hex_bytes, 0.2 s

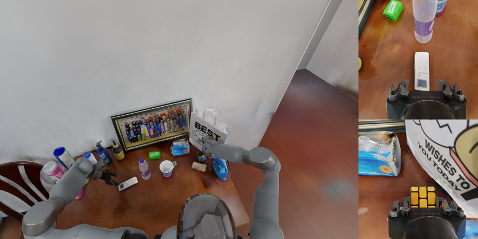R 149 1229 769, -9 91 39, 97 0 23, 53. L -426 1174 552, 35 91 20, 49 1 -87, 65. Camera 1297, -1 73 68, 100 2 0

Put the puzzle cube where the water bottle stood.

7A97547708147FB7D297A800800800800800800595
